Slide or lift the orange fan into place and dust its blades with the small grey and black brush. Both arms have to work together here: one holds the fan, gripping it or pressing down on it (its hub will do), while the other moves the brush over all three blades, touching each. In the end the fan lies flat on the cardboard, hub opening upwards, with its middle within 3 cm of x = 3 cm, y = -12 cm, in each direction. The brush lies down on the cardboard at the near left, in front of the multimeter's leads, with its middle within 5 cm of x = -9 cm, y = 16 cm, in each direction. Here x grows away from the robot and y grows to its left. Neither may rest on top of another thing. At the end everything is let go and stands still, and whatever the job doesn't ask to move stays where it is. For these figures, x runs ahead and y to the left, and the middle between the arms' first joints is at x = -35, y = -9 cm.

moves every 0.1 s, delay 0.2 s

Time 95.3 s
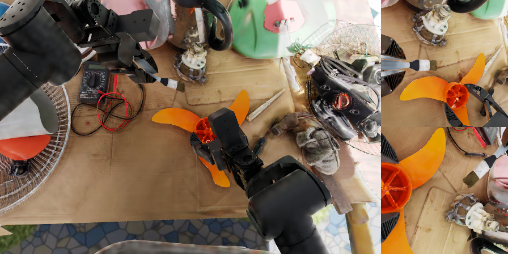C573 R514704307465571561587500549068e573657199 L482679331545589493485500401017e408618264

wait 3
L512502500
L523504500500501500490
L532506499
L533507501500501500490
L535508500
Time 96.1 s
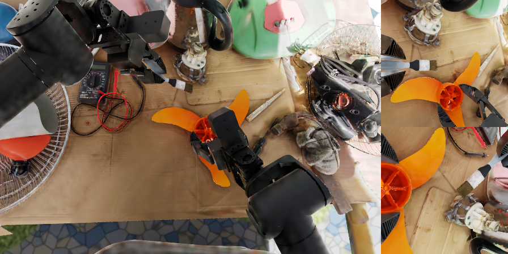C573 R514704307465571561587500549068e573657199 L488681331545589492484500401017e412619266

L522505500
L523505500500501500490
L529507502
L537508500500502500490
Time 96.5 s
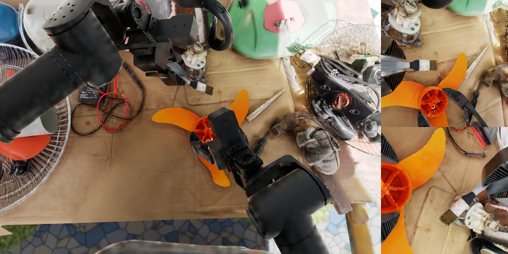C573 R514704307465571561587500549068e573657200 L500683332545589492482500402017e421621270

L522505501
L521507499
L526512499500501500490
L521510497
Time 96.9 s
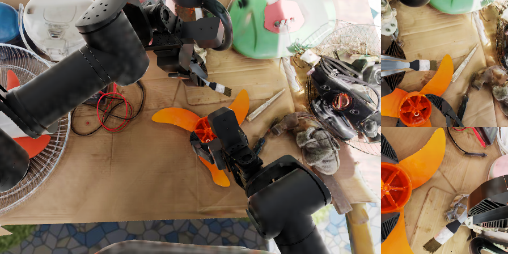C573 R514704308465571561587500549068e573657200 L512686332545589491480500402017e430622272

L506511494e504508496
L498513492
L493512484
L486507483
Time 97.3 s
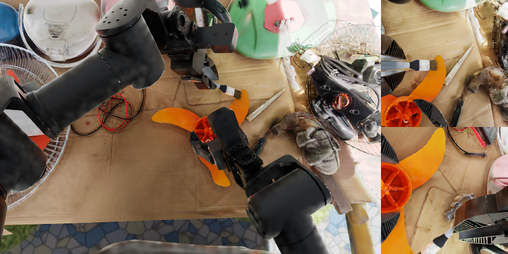C573 R514704308465571561587500549068e573657200 L518690331545589491479500402017e435623272

L484506483
L486505484
L496503495
L506502505
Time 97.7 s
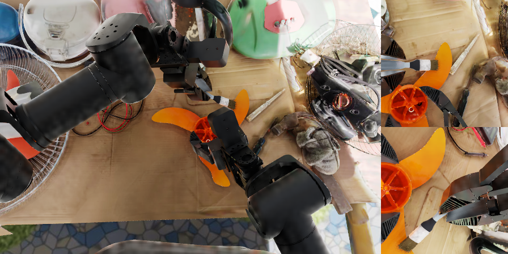C573 R514704308465571561587500549068e573657200 L513692325545589491479500402017e429626269

L512500513
L513499517
L512497519
L510495520
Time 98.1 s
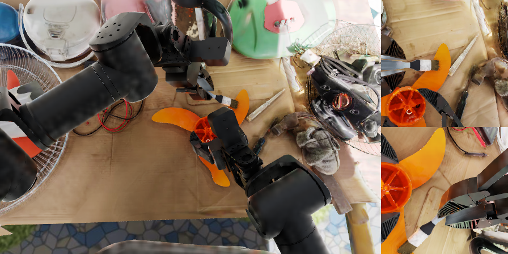C573 R514704308465571561587500549068e573657200 L516693327545589490479500402017e432626270

L500489516
L491484510
L477487505
L468491501
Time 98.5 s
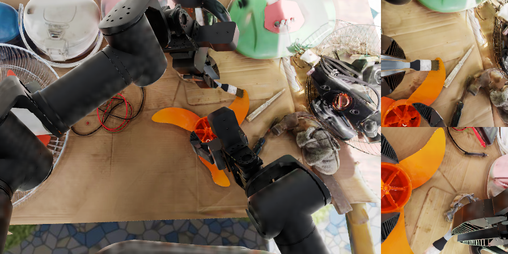C573 R514704308465571561587500549068e573657200 L518690333545589490479500402017e437623273

L464495499
L467498493500498499490
L467500489
L466502487500497499490
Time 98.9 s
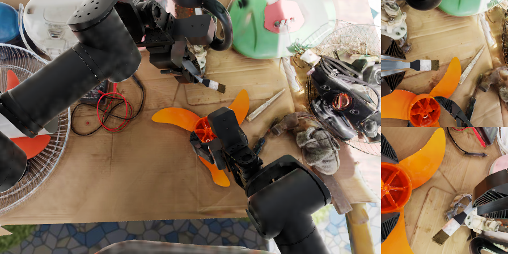C573 R514704308465571561587500549068e573657200 L505686334544589491480500402017e427622271

L479501491
L481502489499498499490
L475502485499497499490
L466504484499496500490
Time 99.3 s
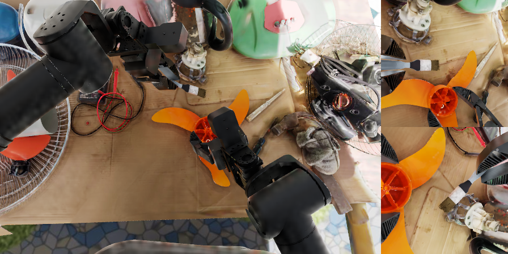C573 R514704308465571561587500549068e573657200 L494686330545589493483501401017e415623266

L479502488
L479502488500497499490
L474502485500496499490
L466504483499496499490
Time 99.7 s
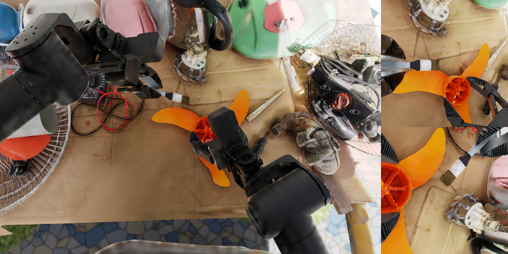C573 R514704308465571561587500549068e573657200 L483687325546589494487500401017e405623259

L480502488
L479504489500497500490e485502481
L474504485500497499490e481501476
L471506485500496500490
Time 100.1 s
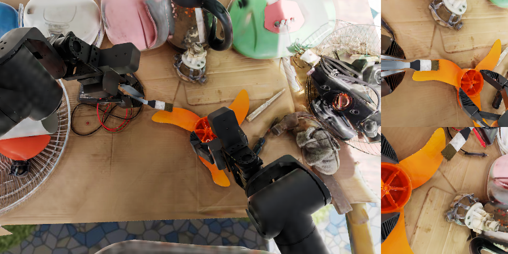C573 R514704308465571561587500549068e573657200 L473688319547588496491500400017e397622251

L486510491
L499514494
L512513497
L522511498
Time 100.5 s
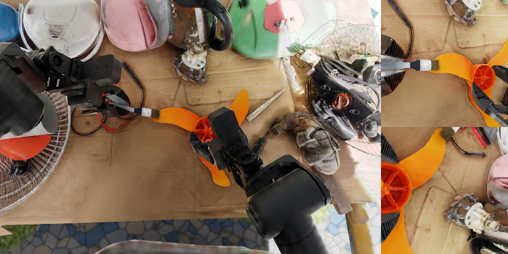C573 R514704308465571561587500549068e573657200 L465691315547588498495501400017e392622245

L529509496
L529507494
L528504491
L526503489
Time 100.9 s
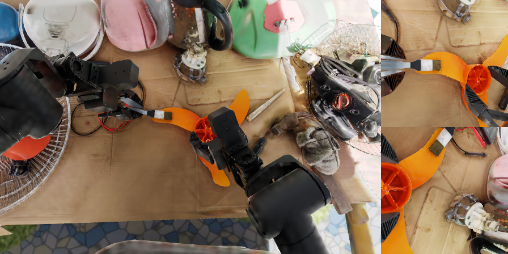C573 R514704308465571561587500549068e573657200 L473695315547588498495501400017e396626247

L509501495
L494501501
L478500506
L471498508
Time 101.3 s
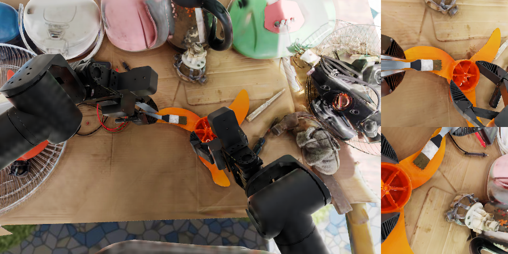C573 R514704308465571561587500549068e573657200 L480696313547588498494501400017e399628248

L467498506e487496489
L468497503e487496487
L469496499
L471493498
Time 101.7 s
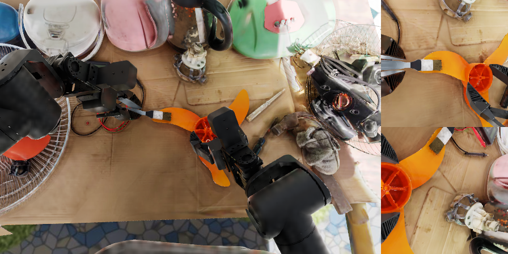C573 R514704308465571561587500549068e573657200 L471695315547588498494501400017e395626246

L485489490499498499490
L499486484
L512491475500499499490
L518497470500498499490
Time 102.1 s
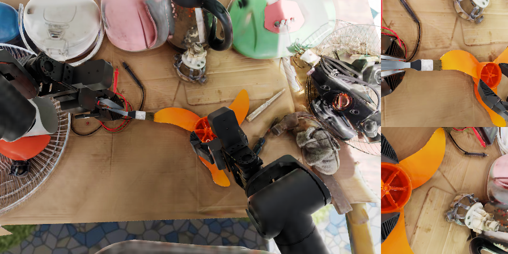C573 R514704308465571561587500549068e573657200 L461691312547588498496500400017e389622241

L521500466499498498490
L513500478
L513500478500499499490
L516500473500498499490
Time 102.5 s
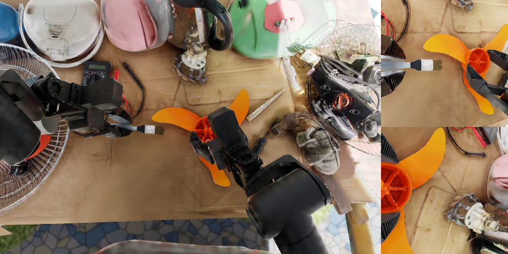C573 R514704308465571561587500549068e573657200 L468690302549587499499500400017e387622236

L521500466499498499490
L513500478
L515500477500499499490e502509490
L518500472500498499490e503512487
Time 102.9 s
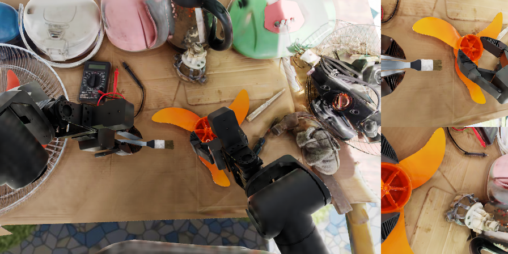C573 R514704308465571561587500549068e573657200 L474690293549587501502500400017e386623233

L522500465499498498490
L514500478
L516500478
L520501474500498499490
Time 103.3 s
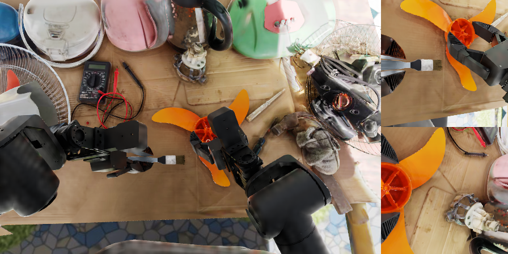C573 R514704308465571561587500549068e573657200 L480690284550586503504501400017e387627229

L525501467
L515501478499499499490
L520503489
L529506494
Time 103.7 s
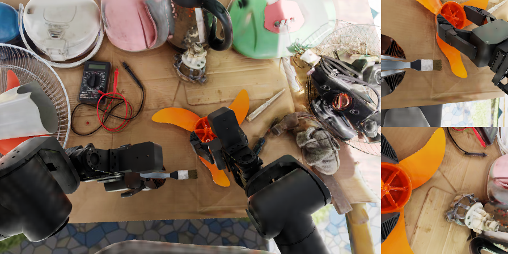C573 R514704308465571561587500549068e573657200 L488690274551586504507501400017e391632228

L532505494
L521510500
L514515505
L505514511
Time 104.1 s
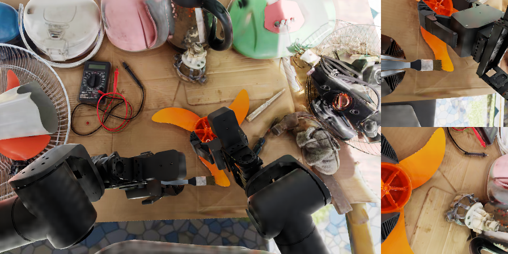C573 R514704308465571561587500549068e573657200 L499692271552585504507500400017e398638231

L498510515
L492507520
L488507524
L488505523
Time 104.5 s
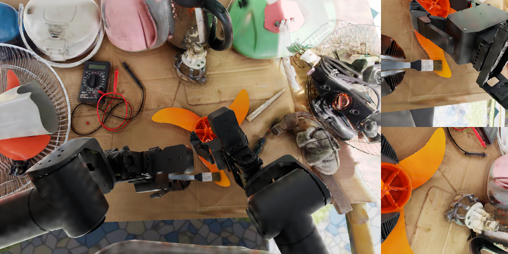C573 R514704308465571561587500549068e573657200 L501697275552585503506500400017e401640232

L490504520
L497501505
L502499492
L507498481
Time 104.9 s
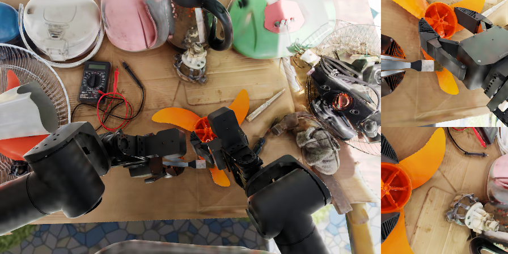C573 R514704308465571561587500549068e573657200 L497699283552586504507500400017e400638234

L509498476
L510498475e505509488
L510498476e506509488
L508499482
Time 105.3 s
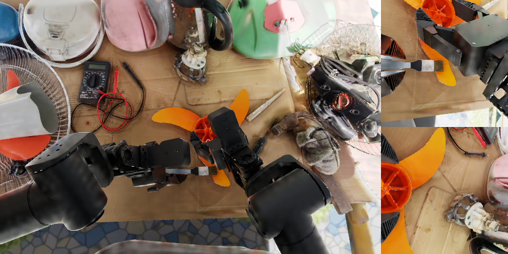C573 R514704308465571561587500549068e573657200 L500698277551586505507501400017e401639233

L506492487
L505485488
L503482492
L499483497
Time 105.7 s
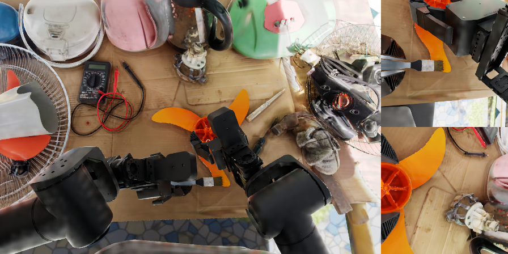C573 R514704308465571561587500549068e573657200 L502696271551586504507500400017e403642231

L498490500
L499496501
hold
hold
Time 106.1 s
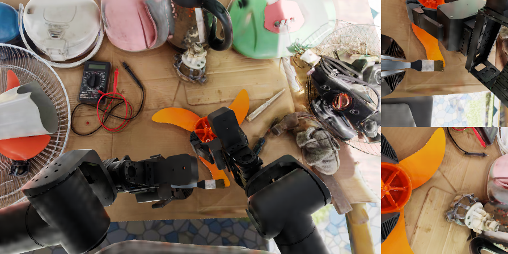C573 R514704308465571561587500549068e573657200 L503691269552586504507500400017e403641232

R500500500500500500508 L492500500500499499490
L485501500500498499490
R500500500500500500516 L474503499500497498490
R500500500500500500516 L468503500500497497490
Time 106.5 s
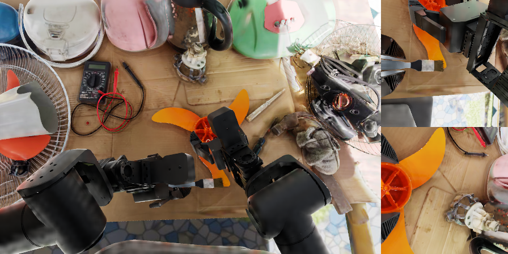C573 R514704308465571561587500549068e573657200 L501691270552585505508501400017e401640229

R500500500500500500513e509499505 L470505500499496499490
R500499500500500500516e511499506 L470505500500496499490
R501498502501500499512 L467504499500497498490
R498498500501500500508 L463505499500496498490
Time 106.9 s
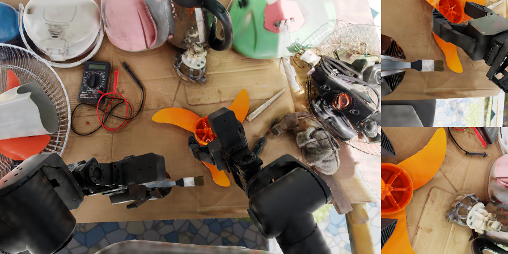C573 R514704307465571561587500549084e574657200 L489691270555583507512501401017e391634219

R498494499 L462506501500495498490
R500491498 L461508500499495498490
R501490499e509499506 L462509500499496499490e484470479
R502485499e510498508 L462509499500496499490e486470481
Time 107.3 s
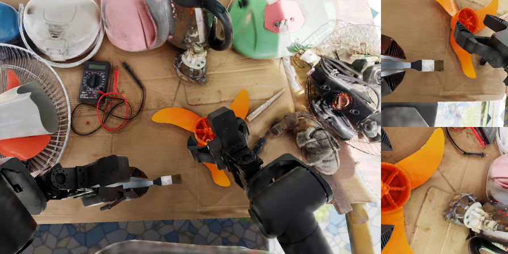C573 R514703307465571562587500549094e575656201 L476692270558581511517501401017e381622209

R504480500 L462508498499495498490
R504477500 L461509498499495499490
R509475501 L461511499500496499490
R513473501 L462513498499496498490
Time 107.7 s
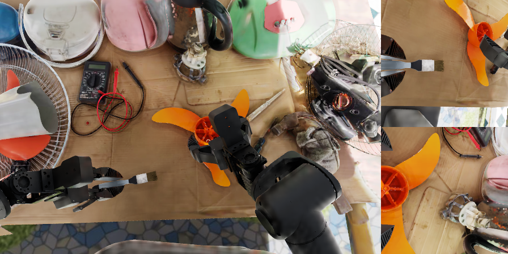C573 R515697306465571561587500549094e577656202 L461694271560579514522501403017e376610202

R512478502 L469512498499496499490
R517480502e515496508 L478513499e504505486
R521481501e518495508 L485514499e504507492
R524482505 L488514500500498499490
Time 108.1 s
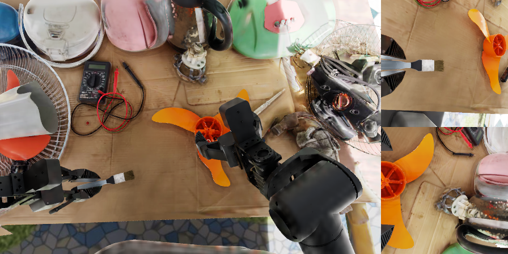C573 R519688306465571561587501549094e578656204 L449698271561577517527500404017e375607195

R513488502 L492509500
R510490501 L494510499
R510490501 L496510500
R510491502 L496510499
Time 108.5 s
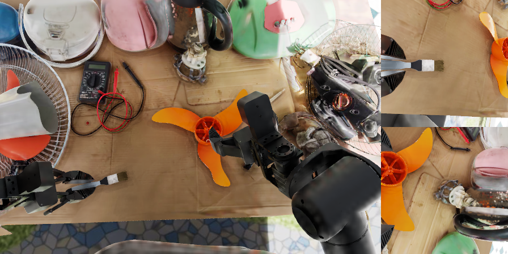C573 R526683307465571562587500549094e583655205 L445702271561577518528500404017e377609193

R508492501e512496506 L497508500
R506494500e513496506 L497507500
R508494502 L498506500
R504496501 L498504499
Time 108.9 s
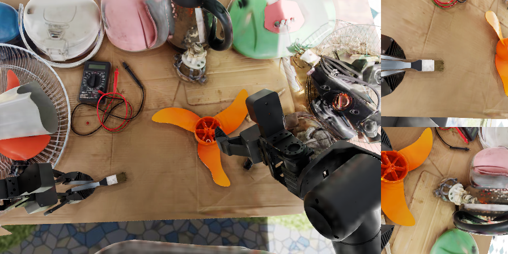C573 R529680307465571561587501549094e585654206 L443705271561577518528500404017e377610194

R502496501 L498505499
R502497500 L498506499
R503496501e511496505 L498507499
R502497500e510496505 L498504500
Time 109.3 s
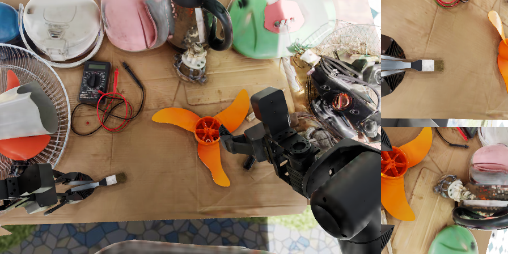C573 R531679307466571562587500549094e587653207 L443707271561577518528500404017e377611194

R504499502 L499502500
hold
hold
L499502499
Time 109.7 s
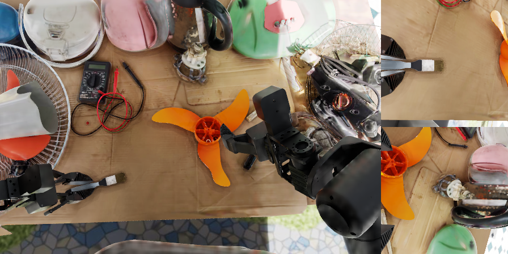C573 R531678307465570562587500549094e589653207 L442708271561577518528500404017e377611194

L499502499
hold
hold
hold
hold
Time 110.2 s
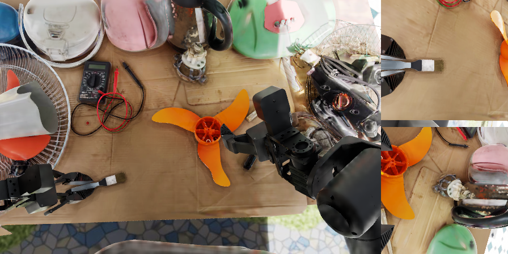C573 R531678307466571562587500549094e589652208 L442708271562577518528500404017e377611194

L500501499499500501522
L500501499499500501522
L500500499500500500518
L501499500500500500507
hold
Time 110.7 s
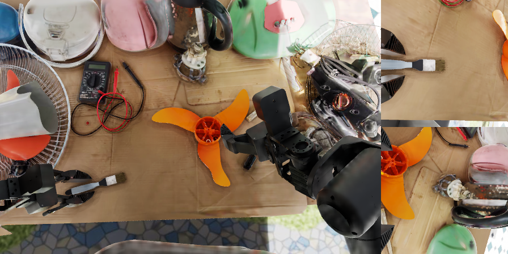C573 R531678307466571562587500549094e589652208 L442708271561577518528500404030e377611194

hold
hold
hold
L500494501500500500515
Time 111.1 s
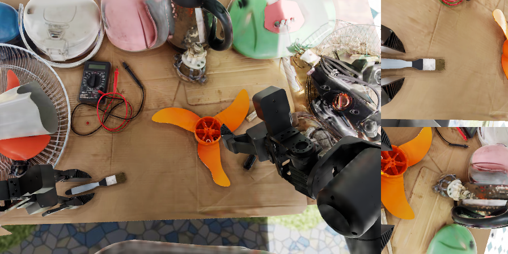C573 R531678307466571562587500549094e589652208 L442708270561577518528500404036e377611194

L500488501500500500515
L498475499500500500533
L497465497500500500526
L495455497500501500539
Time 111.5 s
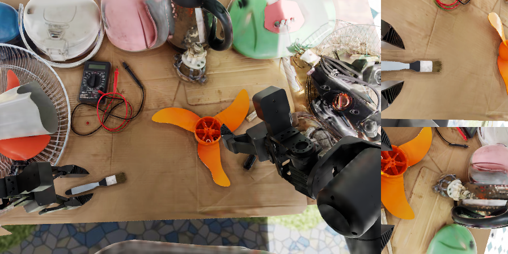C573 R531678307466571562587500549094e589652208 L442704271561577518529500404051e377609193

L493449496500500500528
L493458498501500500518e508498472
L496470499501500500507e507501481
L498485500
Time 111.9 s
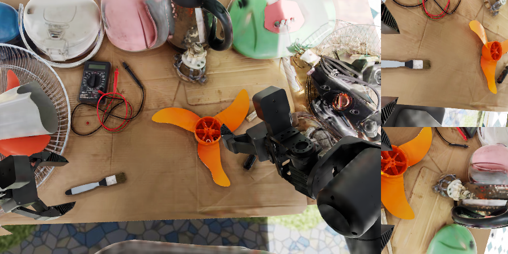C573 R531678307466571562587500549094e589652208 L440686270561577517528500404090e377604185

L499495500
L499501498
hold
hold
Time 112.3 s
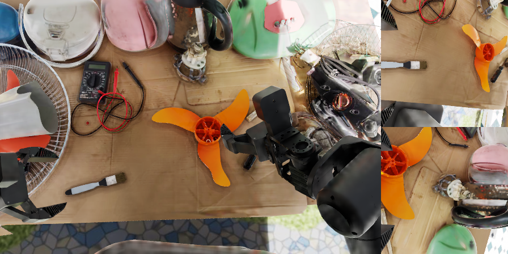C573 R531678307466571562587500549094e589652208 L439680270561577518528501404094e379605181

hold
hold
hold
hold
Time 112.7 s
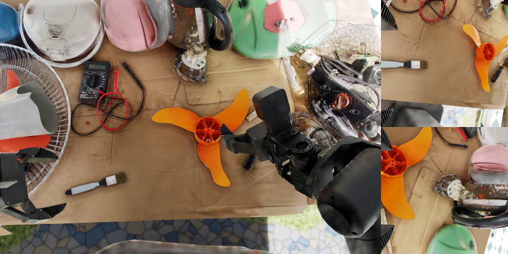C573 R531678307466571562587500549094e589652208 L439681270561577518528500404094e379605181

hold
hold
hold
hold
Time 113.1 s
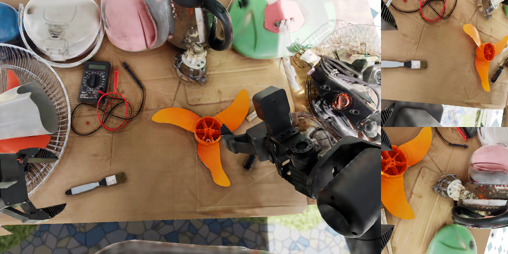C573 R531678307466571562587500549094e589652208 L439681270561577518528500404094e379605181

hold
hold
hold
hold
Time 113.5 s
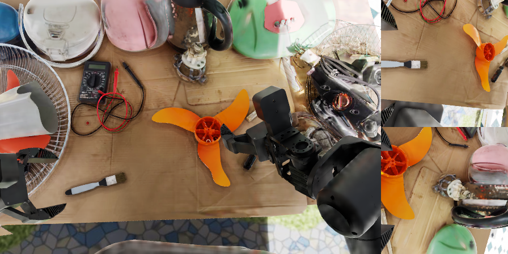C573 R531678307466571562587500549094e589652208 L439681270561577518528500404094e379605181

done
